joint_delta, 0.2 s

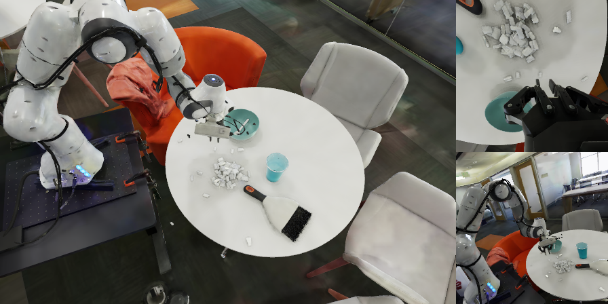R joints -10 38 7 -127 -13 165 -53, 522 -4 84, 0 0 -100, -86 50 0, 30. Camera 296 -700 1062, 22 52 -83, 93 -36 2

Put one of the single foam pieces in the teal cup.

R501497499495499502501499
